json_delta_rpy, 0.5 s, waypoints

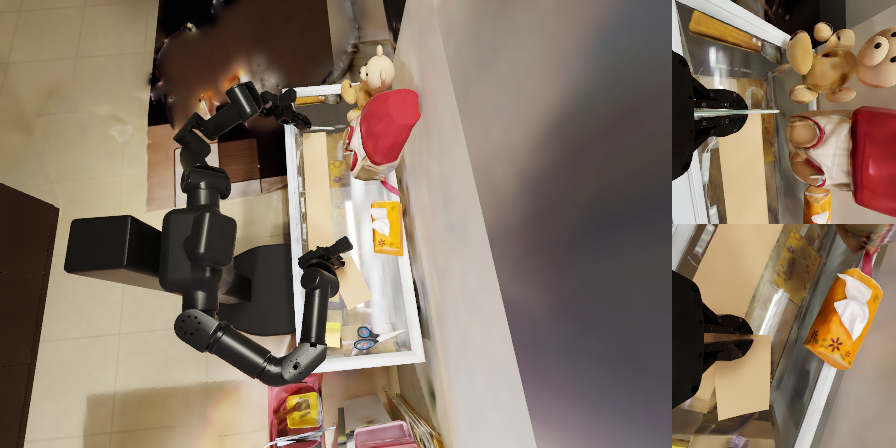R 433 -20 35, 40 9 -91, 36 -93 7, 9. L 346 594 65, 70 -7 -71, -8 -100 1, 8. Camera 399 -257 1356, 2 29 -96, 100 -9 0

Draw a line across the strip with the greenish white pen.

{"right": {"position": {"x": -17.9, "y": 21.7, "z": 5.3}, "rotation": {"roll": 0.0, "pitch": -0.9, "yaw": 0.6}, "grip": 0.00}, "left": {"position": {"x": -3.0, "y": -20.5, "z": 10.2}, "rotation": {"roll": 1.5, "pitch": 2.4, "yaw": -6.2}, "grip": 0.00}}
